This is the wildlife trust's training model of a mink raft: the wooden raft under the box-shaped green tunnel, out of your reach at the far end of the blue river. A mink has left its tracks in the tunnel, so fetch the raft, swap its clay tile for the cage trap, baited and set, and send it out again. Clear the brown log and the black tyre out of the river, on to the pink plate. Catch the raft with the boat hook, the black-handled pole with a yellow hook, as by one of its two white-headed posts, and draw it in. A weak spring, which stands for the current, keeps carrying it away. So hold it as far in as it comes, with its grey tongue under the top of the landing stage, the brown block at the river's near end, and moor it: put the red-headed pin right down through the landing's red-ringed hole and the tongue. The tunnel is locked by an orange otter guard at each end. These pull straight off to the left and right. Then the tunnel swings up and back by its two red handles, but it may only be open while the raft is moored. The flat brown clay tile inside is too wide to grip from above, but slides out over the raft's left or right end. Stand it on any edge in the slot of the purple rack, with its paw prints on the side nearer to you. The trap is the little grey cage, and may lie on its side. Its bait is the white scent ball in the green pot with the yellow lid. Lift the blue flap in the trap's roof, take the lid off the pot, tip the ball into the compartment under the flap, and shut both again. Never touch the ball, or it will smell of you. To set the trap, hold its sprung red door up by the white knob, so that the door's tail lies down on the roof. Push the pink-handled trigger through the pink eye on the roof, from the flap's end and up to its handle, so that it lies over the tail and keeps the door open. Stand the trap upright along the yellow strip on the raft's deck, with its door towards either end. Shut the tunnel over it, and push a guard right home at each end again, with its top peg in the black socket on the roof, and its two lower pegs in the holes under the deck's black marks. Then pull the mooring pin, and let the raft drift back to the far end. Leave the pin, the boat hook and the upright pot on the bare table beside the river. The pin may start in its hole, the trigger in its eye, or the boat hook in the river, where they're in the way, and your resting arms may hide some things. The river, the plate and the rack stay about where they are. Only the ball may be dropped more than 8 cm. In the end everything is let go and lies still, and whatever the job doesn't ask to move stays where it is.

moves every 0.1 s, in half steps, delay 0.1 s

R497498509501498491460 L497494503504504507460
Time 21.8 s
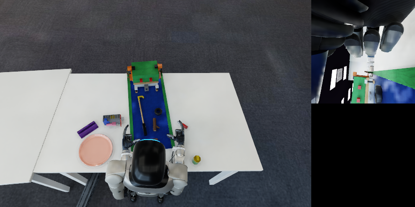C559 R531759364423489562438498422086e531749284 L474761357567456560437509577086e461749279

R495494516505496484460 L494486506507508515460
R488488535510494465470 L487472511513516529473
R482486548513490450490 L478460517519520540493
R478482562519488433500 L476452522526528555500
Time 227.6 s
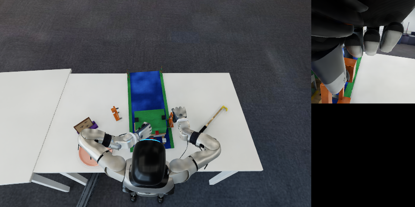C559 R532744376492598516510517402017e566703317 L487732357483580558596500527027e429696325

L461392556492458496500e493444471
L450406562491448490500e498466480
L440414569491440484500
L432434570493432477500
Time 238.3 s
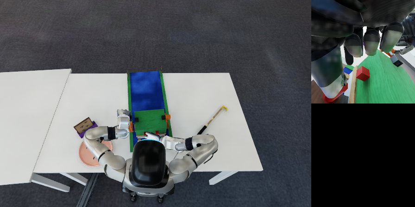C559 R498754342500584554600500500027e563702321 L465743368516598493489509599017e433706330

R514506512503506497500
R511504509500508500500
R511506507500508500500
R511504507500508500500
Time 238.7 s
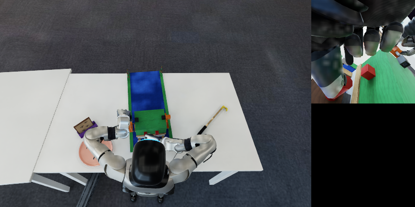C559 R499755343500583556600500500027e562704322 L465743368516598493489509599017e433706330

R508504506
R505502503
R504502501
hold
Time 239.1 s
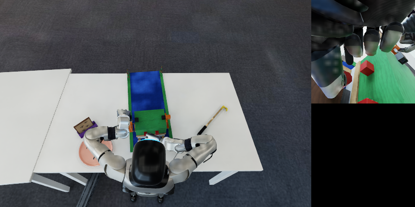C559 R500755343502583556600499498027e562704322 L465743368516598493489509599017e433706330

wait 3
R499504503 L501500502502498499490
R499510503 L501498504503498497490
R499520509
R499526511
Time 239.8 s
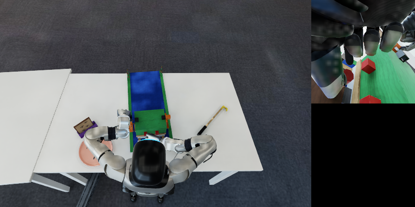C559 R500757344502583555600499497027e562705322 L465743368517598493488509599017e433707330

R500528513
R500526513
R499514509
R500506506
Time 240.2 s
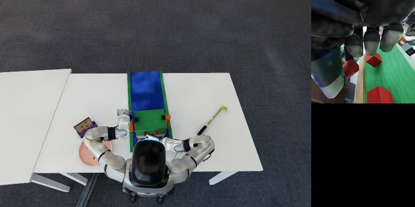C559 R500762345502583555600499497027e561708323 L465743368518598494488508599017e433707330

hold
hold
hold
hold
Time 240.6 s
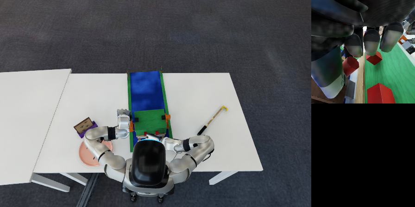C559 R500762346502583556600499497028e560708323 L465743368518598494488508599017e433707330

R498498501500498500470 L506502500502500499490
R498498501500498500470 L513502500
R498500501500500500485 L519502500
R500500500498500501485 L522500504
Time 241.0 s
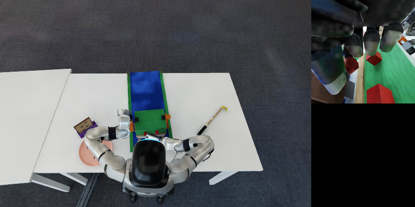C559 R500762346502583556600499497018e560708323 L466743368518598495487508599017e434706331

R500500500498500501485 L522500504
L524500503
L523502501
L524502503501502504490
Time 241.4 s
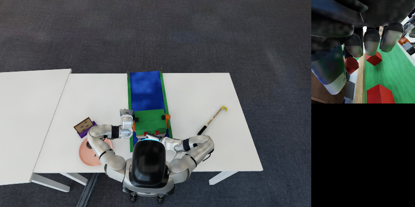C559 R500762346502583556600499498018e560708323 L470743369518598495487507599017e437706333

L517502501
L511502501
L506504498
L506504498
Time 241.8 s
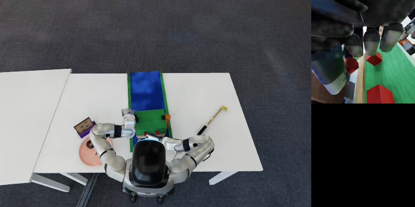C559 R500762346502583556600500498018e560708323 L471743369517598495486507599017e439706334

L506504498
L506504500
L506504500
L506502498
L506502498500502500518
L506504498500502500518
L506504498500502500511
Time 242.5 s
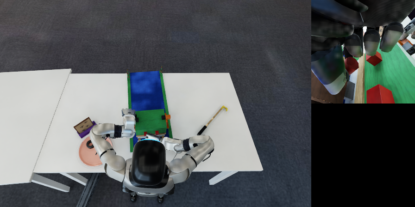C559 R500762346501583556600500498018e560708323 L472743369517598496488506599026e440706335

hold
hold
hold
hold
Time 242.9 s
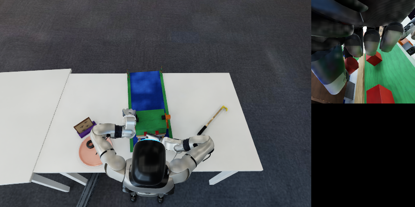C559 R500762346501583556600500498018e560708323 L472743369517598496488506599027e440706334

L496494499
L491488499
L483476499
L479466498
L468470498491506497500
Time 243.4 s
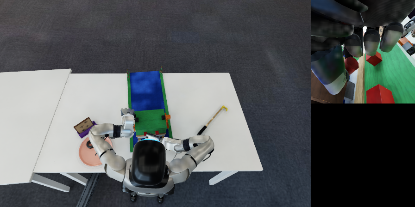C559 R500762346501583556600500498018e560708323 L469740369516599496486506599027e436705332

L458476499481510493500
L448480500477516486500
L448478500477520480500
L455482495483524466500
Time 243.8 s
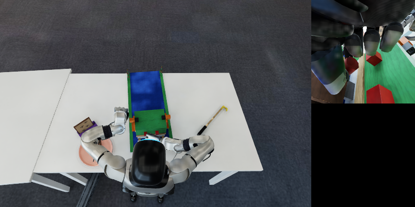C559 R500762346501583556600500498018e560708323 L458739368520596481492521597027e428706324

L464482492492526454500
L472488490503524449500
L475490495511524448500
L478500496517520448500
